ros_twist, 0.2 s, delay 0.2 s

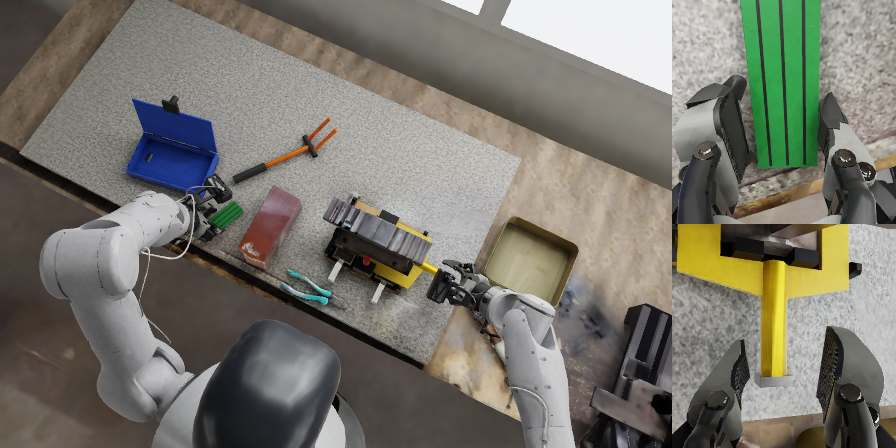R 489 -190 73, 25 71 -66, 93 1 37, 45. L 356 373 16, 35 -14 -93, -37 -93 0, 42. Camera 156 -79 1262, 26 14 -96, 46 -89 0

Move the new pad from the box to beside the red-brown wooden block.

right_twist: {linear: {x: 0.000, y: 0.000, z: 0.000}, angular: {x: 0.00, y: 0.00, z: 0.00}}
right_gripper: {position: 0.045}
left_twist: {linear: {x: 0.000, y: 0.000, z: 0.000}, angular: {x: 0.00, y: 0.00, z: 0.00}}
left_gripper: {position: 0.058}
